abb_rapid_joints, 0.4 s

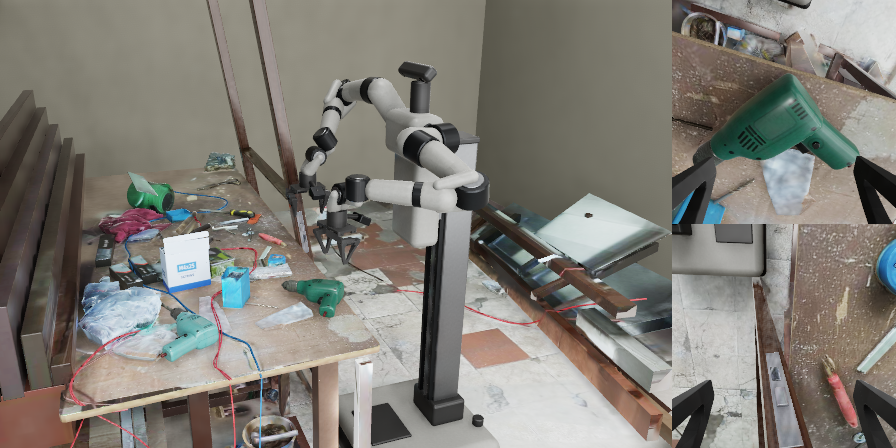R joints -55 78 -77 -145 -8 56 -56, 282 -188 143, 0 0 -100, 100 2 0, 89. L joints -1 77 -4 -145 -25 -32 -88, 325 180 140, 3 -1 -100, -28 96 -2, 89. Camera 897 1687 820, -33 -88 -34, -93 36 0
T_ROB_R: MoveAbsJ [-54.8,77.9,-77.3,-145.2,-7.8,55.5,-56.4], vmax, fine, tool0;
T_ROB_R: g_MoveTo 89.2;
T_ROB_L: MoveAbsJ [-1.2,77.4,-3.8,-145.2,-25.1,-32.2,-87.6], vmax, fine, tool0;
T_ROB_L: g_MoveTo 89.0;

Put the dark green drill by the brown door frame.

T_ROB_R: MoveAbsJ [-63.5,83.0,-90.9,-146.3,-7.0,49.9,-50.5], vmax, fine, tool0;
T_ROB_L: MoveAbsJ [-2.2,82.1,-8.3,-149.4,-26.0,-9.9,-83.2], vmax, fine, tool0;
